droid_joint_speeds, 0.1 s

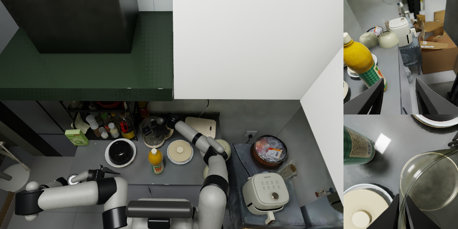R joints -51 9 -55 -72 -18 11 -81, 489 72 184, -18 27 -95, 84 54 -1, 7. L joints -6 117 -51 -116 42 -73 -52, 206 243 280, 0 -96 -29, -98 6 -20, 39. Camera -108 -43 1290, 56 2 -83, 1 -100 -2

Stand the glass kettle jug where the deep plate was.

[0.06, -0.02, -0.01, 0.04, -0.04, -0.01, 0.08, 1.00, 0.00, 0.00, 0.00, 0.00, 0.00, 0.00, 0.00, 0.55]
